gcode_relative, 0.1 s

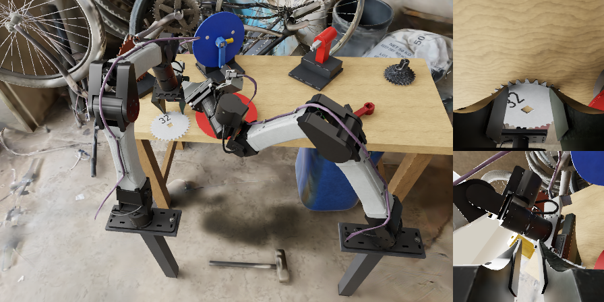R 306 213 716, 83 50 25, 49 -44 -75, 22. L 358 301 564, 22 0 -97, 1 -100 0, 59. Camera -410 -17 1332, 61 12 -78, 12 -99 -6

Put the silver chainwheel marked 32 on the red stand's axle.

T2 G91 G1 X0.0 Y0.0 Z0.0 A0.0 B-0.4 C-0.1 S60.0
